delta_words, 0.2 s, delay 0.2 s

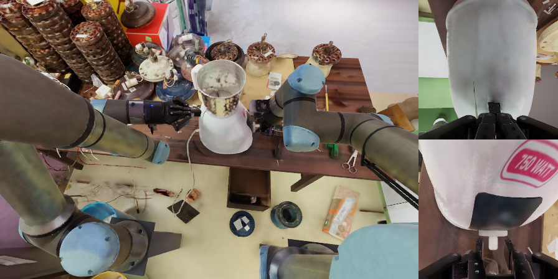R 156 665 375, -18 97 17, 2 -17 99, 30. L -69 560 371, 96 25 13, -13 0 99, 0. Camera 756, -5 90 43, 100 6 0

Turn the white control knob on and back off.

R left 1 down 5 close 14 L right 0 close 1
